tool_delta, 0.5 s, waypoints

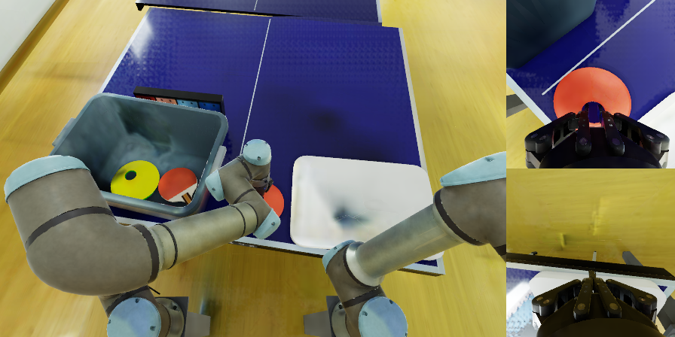R 691 936 365, -35 92 16, -12 13 -98, 0. L 8 926 402, 1 100 -1, 76 0 65, 21. Camera 979, -1 87 50, 100 1 0

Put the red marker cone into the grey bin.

R500500500500500500499 L532525235478482490541
